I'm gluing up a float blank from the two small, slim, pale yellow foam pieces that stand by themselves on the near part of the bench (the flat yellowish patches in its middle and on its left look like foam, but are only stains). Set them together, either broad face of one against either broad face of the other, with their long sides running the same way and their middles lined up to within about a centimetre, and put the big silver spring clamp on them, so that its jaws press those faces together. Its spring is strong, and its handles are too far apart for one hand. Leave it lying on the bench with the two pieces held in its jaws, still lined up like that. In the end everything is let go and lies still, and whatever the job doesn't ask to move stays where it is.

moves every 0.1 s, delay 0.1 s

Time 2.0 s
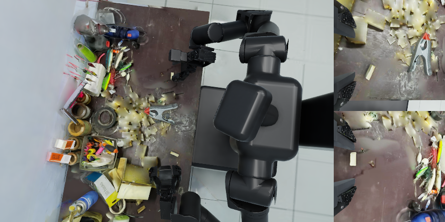C584 R504776331451587502504500600060e598733369 L495771216496588547600503503070e570720146

R502502499 L515512510494516500500
Re500490511 L512510509495513500500
Re499487513 L508508507496511500500
L504504504498506500500
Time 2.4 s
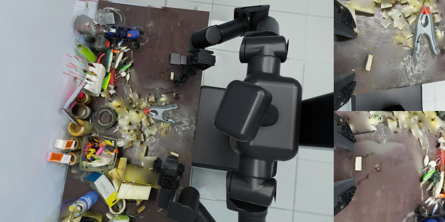C584 R505778329453588502504500600060e597730372 L501775220505592539598502481070e563715143

R501501498 L504503503498505500500
L505504503497506500500
Re499490510 L505504503498505499500
Re499487512 L504503503498505500500
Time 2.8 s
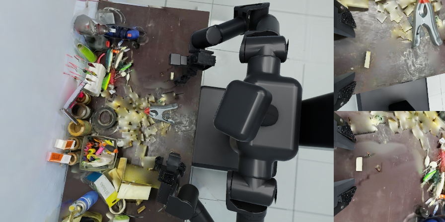C584 R506778329453588502504500600060e596729374 L502777221509593536596501473070e559714143

L504503503498505500500
R502500499 L504503503498505500500
L504503503498504500500
Re499492507 L503502502
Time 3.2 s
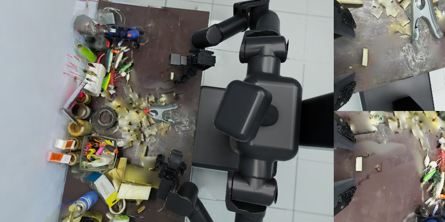C584 R506778329453588502504500600060e596726377 L504778223511594533594500467070e557714143

Re499492507 L501501501
hold
hold
hold
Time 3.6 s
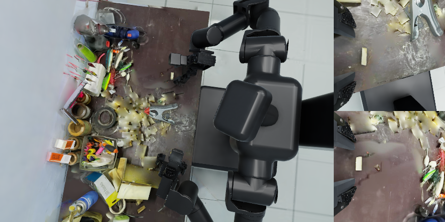C584 R506778329453588502504500600060e595725378 L504778223511594532594500466070e556714144

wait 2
R493512500 L504507506
R487521501500501500500 L507513511
R489520500 L508513512
R495516500 L504513508
R498514500 L502514504
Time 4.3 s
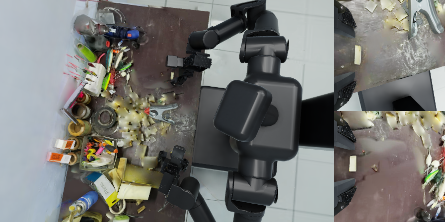C584 R502784329453588502504500600060e594727376 L506783226511594532594500466070e556717145

R501511500 L501512502
R502506499 L501510501
R501503499 L501509501
L501505501
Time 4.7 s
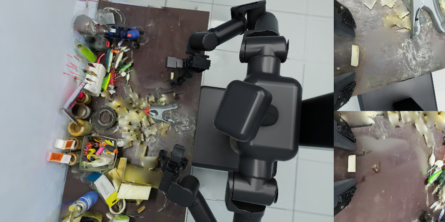C584 R502788329453588502504500600060e594728375 L506787227511594532594500466070e556719146

R500501500500501500468e499497503 L501502501500500500467
R500500500500501500468e499497503 L500501500500500500467
R500500501500500500476 L500500500501500500473
R499499500500500500491 L500500501501500500488
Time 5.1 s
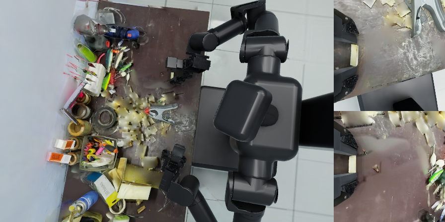C584 R502788329453588503505500600035e594728376 L507788227511594532594500466046e557719146

R499500501500500500495 L501500500500500500494
R499500500500500500495 L500500500500500500494
R499500501500500500495 L500500500500500500494
R499494501500500500505 L501494500500500500504
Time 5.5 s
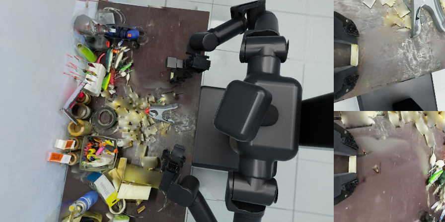C584 R502788329453588502505500600033e594727376 L507788227511594532594500466043e557719146

R500488501 L501488500
R498490502 L500491500
R497496501 L499497500
R498499501
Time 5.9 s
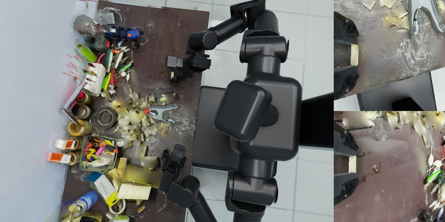C584 R502785329453588502505500600033e593727377 L507786227511594532594500466043e556718146

hold
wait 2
R497488498500498500500 L500491500
R494476495500496500500 L500482500
R481481489500490501500 L494483505500501500500
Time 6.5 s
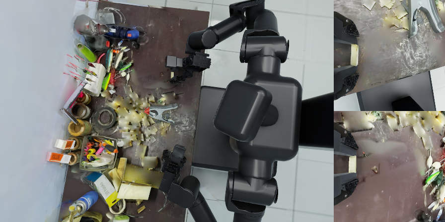C584 R502782328454589501503501600033e591726377 L507783227512594532594500466043e556718146

R472493481500484501500 L489487508500502500500
R479499487501489501500 L490493507
R479499485500490501500 L485497510500502501500
R475501479500485500500e462500497 L481499515500503500500
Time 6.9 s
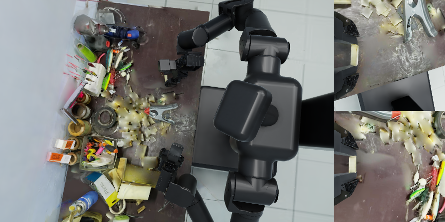C584 R494779322454588493485500599033e578727378 L504779229513594532593499464043e551720148

R478499486500489500500e469498499 L483499513501503501500e479503509
R479499487501489500500 L483499513501503501500e478500508
R475500480500485500500 L480499515499504500500
R479499485500489501500 L484499513
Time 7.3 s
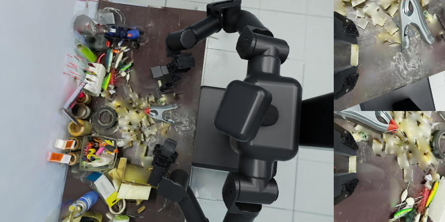C584 R485779314456589484466500594033e565727376 L496779234514594531592499460043e543722152

R479499486500489501500e471490498 L483499514501502501500
R475500480500485500500e463486497 L480500515500503501500e476499512
R479498488501489500500 L484499512e478494508
R480499485501489500500 L483498512500503500500
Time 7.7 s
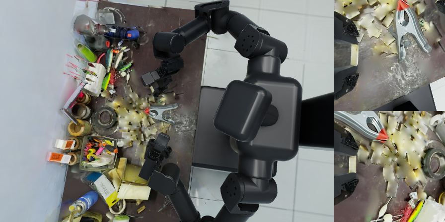C584 R476779307459588476450500586033e552724373 L489778240515594531590500456043e535724158

R476501480500485500500 L480499516500504500500
R481498484500489500500e474480500 L484499513
R481498485501489500500e473473503 L484499513500503500500e481494510
R475501483501485500500 L480500515500504500500e476492513
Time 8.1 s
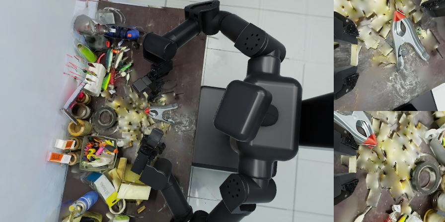C584 R468779300464588469435501576033e541719371 L483778245516594530588500453043e528724163

R481499485500489500500 L483498512
R482500486501488500500 L484499513500502500500
R479502484501486500500 L483500515500503500500
R482500485500489501500 L484499513e483491511
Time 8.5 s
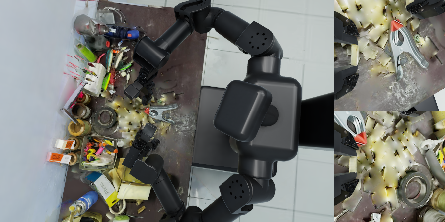C584 R459779293471588463422501562033e532712368 L475778250518594529586500449043e520722168

R491508494501495500500 L486499510500503500500e484489508
R496513498e495497497 L486499508499503500500
R498512497500499500500 L488500509
R497510499 L491500508500502500500
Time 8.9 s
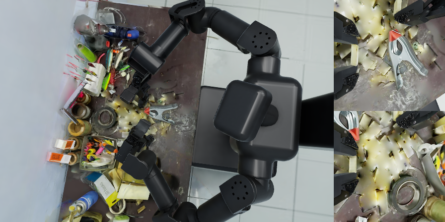C584 R456782290474588461417500556033e527708366 L469777254518594529584500446043e514720173

R499508499 L493500506e491492504
R500507498 L497500504e493490499
R500507498
R501507499
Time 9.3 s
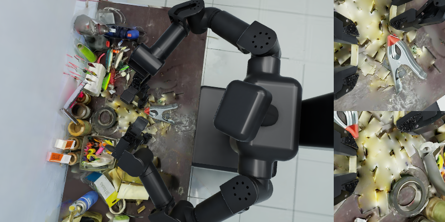C584 R455785290473588461417500556033e527709365 L467777256519594528583500445043e511718175

R501507499
R501507499
R500506499 Le497493496
R501504498 Le497493496
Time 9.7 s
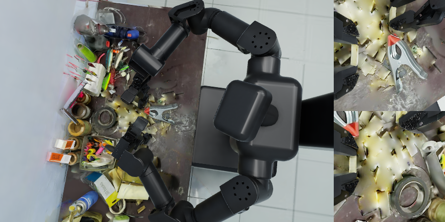C584 R455787290473588461417500556033e528710365 L467777256519594529584500445043e511717174

R500501498
R500500499500499500520
R500500499500499500520
R499500500500500500516
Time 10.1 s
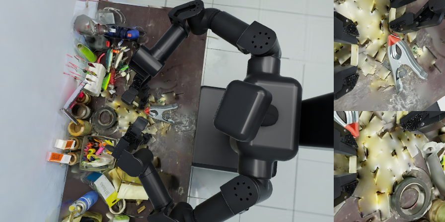C584 R455788290474588461417500555041e528710365 L467777256519594528584500445043e510716174

R499500500500500500507
hold
hold
hold
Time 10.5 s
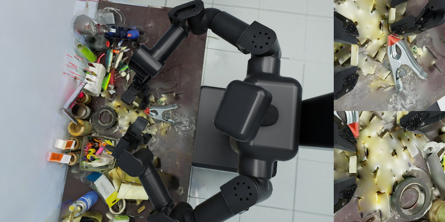C584 R455788290474588461417500555053e527709365 L467777256519594528584500445043e510716174

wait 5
R501485500 L499500502
R502470500 L499500505
R498475500 L499500504
R512489506499494502500 L499500504
R530496511498488501500 L499500504
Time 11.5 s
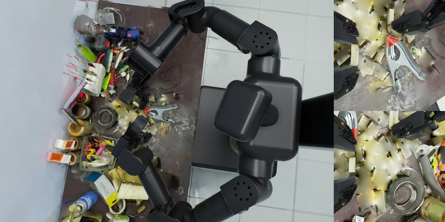C584 R456780290474588460416500554053e527706367 L467777258519594528584500445043e510716175

R527498510499489500500 L499500504
R528498506499488500494 L499501503e496494501
R533498508498486501494 L499501504e495493501
R532500510498488501493 L499500503
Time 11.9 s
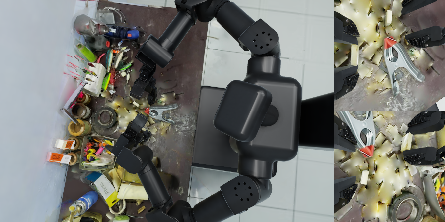C584 R468779294481587454407500538051e535702376 L467777259519594529583500445043e508715176

R533501507498487501492e524496517 L497500516
R536501506498485501493e525497516 L495500530
R530502504498489499500 L497500527
R525502500498489499490 L496500526
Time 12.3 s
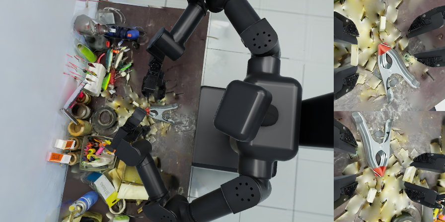C584 R480779298490585448402500519042e544700384 L465777267519594529584500445043e505715182

R525502499498487500491 L494500531500501500500
R525502500498488500494 L496499533
R523502498498488500490 L495500532
R524503496498487499491 L494500534
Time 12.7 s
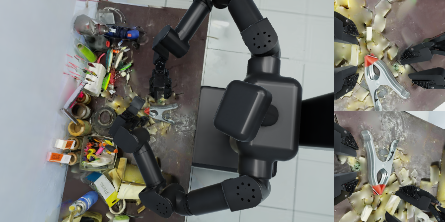C584 R490779297499583445400500501032e549698387 L463777279519594529583500444043e502715193

R522504495498488499494 L495500532
R522504495498487499489 L495502531
R523504496498487499491 L495504529
R519504497498489500493 L496503524
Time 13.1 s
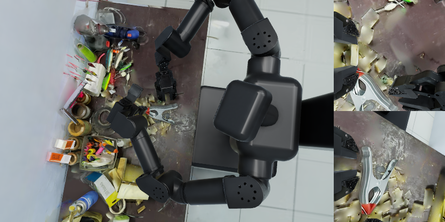C584 R499780295511582443402500481021e550698387 L461778292519594529583500444043e499714205

R510503499499495500500 L496509511
R503502501 L497514501e499498504
L499515498e499499500
L498511497
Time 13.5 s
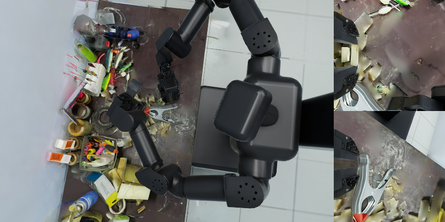C584 R502781294515581443403500474017e550699387 L460782296519594529583500444043e499714211

L498507499
L501507500
L502507500
L501507499
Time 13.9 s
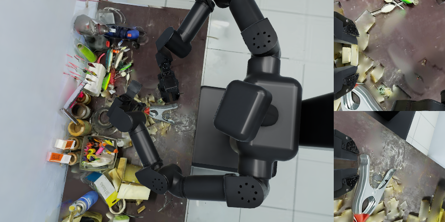C584 R503781294515581443403500474017e550699387 L459785296519594529583500444043e499714211

L500507500
L501507500
L501507500
L500504500
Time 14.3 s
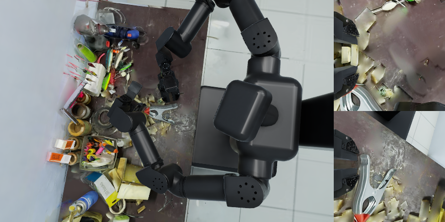C584 R503781294515581443403500474017e550699387 L459787295519594529583500444043e499714211

L501502500e498496500
hold
hold
hold
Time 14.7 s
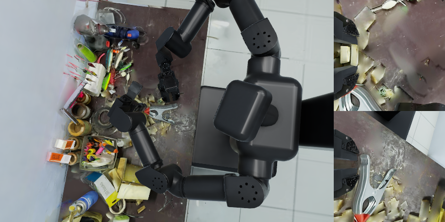C584 R503781294515581443403500474017e550699387 L459788296519594528583500444043e499714211

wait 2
L498500499500501500500
L497501498
L497501497
L498501497
